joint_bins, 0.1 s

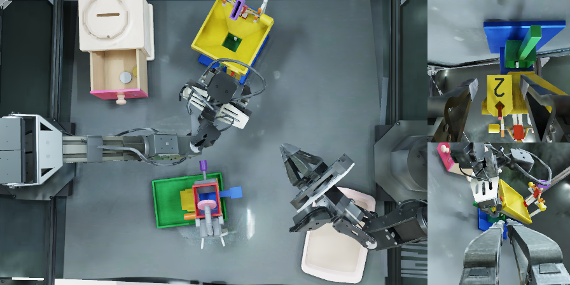R joints 34 -6 53 -92 76 92, 26 -125 201, 69 71 -16, 58 -41 71, 0. L joints 4 25 16 84 49 -119, 191 -22 103, 77 -40 -49, 47 88 1, 57. Camera 6 -4 876, 5 3 -100, 1 -100 -3

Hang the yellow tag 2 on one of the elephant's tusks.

128 128 129 128 128 128 0 128 128 128 128 128 128 76
